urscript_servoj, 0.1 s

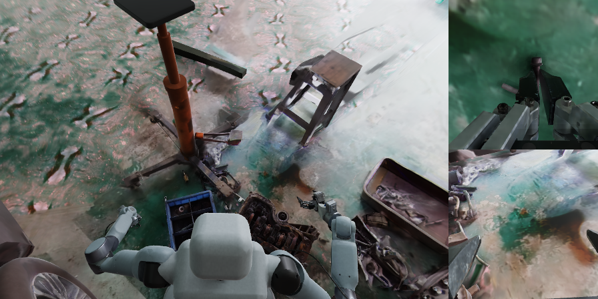R joints -101 43 69 106 35 -29 -40, 428 -456 396, 76 29 -58, 38 -93 3, 101. L joints 48 -32 21 -58 -124 23 -32, 332 582 13, 11 14 -98, 79 -61 1, 6. Camera -86 -3 1631, 54 1 -84, 3 -100 1
servoj([-1.7593, 0.7452, 1.2083, 1.8547, 0.6120, -0.5052, -0.7006]) # right
rq_move(0) # right
servoj([0.8461, -0.5565, 0.3582, -1.0119, -2.1611, 0.4018, -0.5638]) # left
rq_move(240) # left

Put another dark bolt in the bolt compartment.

servoj([0.8448, -0.5581, 0.3600, -1.0089, -2.1625, 0.4053, -0.5695]) # left
rq_move(255) # left
